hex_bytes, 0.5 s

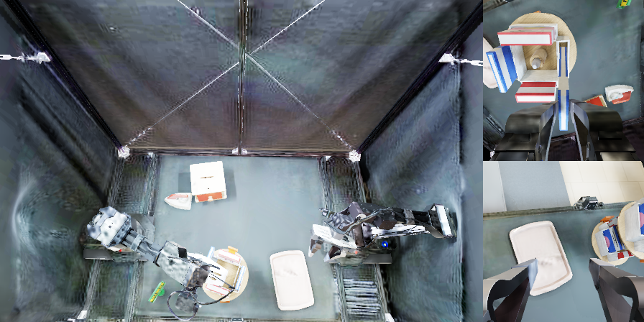R 271 938 118, -38 79 -48, -92 -30 24, 51. L -89 912 98, 6 97 22, -94 -2 33, 10. Camera 1256, 2 90 44, 100 -2 0

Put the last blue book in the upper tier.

80080080080080080024980E80A8737CE7ED7E4FFF
